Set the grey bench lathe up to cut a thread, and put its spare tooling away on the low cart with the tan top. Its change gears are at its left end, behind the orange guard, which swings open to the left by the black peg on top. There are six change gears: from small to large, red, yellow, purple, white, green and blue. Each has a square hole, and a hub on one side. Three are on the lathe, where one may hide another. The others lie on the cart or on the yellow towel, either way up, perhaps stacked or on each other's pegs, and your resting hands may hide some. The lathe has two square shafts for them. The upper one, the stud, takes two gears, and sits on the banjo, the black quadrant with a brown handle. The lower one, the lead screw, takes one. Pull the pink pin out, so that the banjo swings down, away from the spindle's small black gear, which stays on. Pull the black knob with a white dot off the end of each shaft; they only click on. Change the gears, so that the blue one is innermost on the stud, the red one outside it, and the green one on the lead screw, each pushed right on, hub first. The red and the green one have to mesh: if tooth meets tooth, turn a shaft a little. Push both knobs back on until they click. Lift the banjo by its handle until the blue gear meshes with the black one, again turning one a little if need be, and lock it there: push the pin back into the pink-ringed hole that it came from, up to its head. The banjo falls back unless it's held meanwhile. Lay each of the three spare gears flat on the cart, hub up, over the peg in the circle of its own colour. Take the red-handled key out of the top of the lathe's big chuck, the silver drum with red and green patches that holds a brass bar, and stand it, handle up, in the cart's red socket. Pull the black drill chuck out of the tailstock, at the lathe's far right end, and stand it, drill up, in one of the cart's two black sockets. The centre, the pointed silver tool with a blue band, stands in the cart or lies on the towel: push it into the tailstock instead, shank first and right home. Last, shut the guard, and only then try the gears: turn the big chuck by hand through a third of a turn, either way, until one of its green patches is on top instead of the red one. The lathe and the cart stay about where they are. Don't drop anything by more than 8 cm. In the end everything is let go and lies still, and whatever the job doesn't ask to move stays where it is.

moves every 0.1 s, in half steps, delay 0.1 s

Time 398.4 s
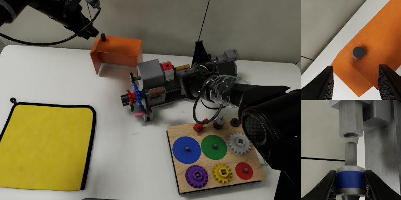C559 R547648376534555577522575437026 L457626388546582534560500420039

R510498496
R508500496
R506500496
R506500498
R508498498
R508498498
R506498498
R506500498
R506500498
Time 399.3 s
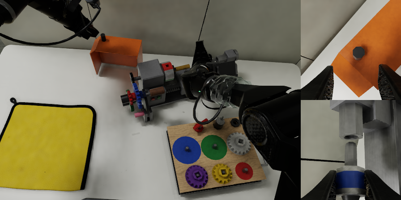C559 R547648376534554577522575437026 L457626388546582534560500420039

R506500498
R504500498
R504500498
R504500498
R504500498
R504500498
R506500500
R506500500
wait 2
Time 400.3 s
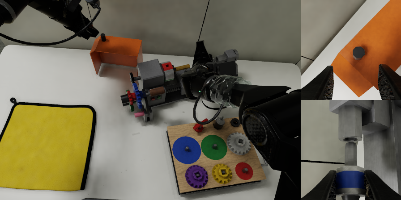C559 R547648376535554576522575437026 L457626388546582534560500420039

hold
hold
R504500502502502498490
R504502504502504496490
R504502504502504496490
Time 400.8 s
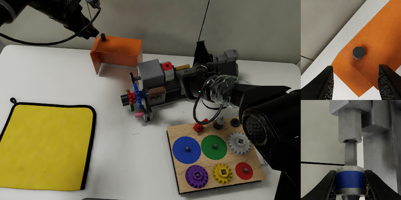C559 R548648375536554576522574437026 L457626388546582534560500420039

R504504506502504496490
R506506508502506494490
R508506508502510492490
R510506509504512490490
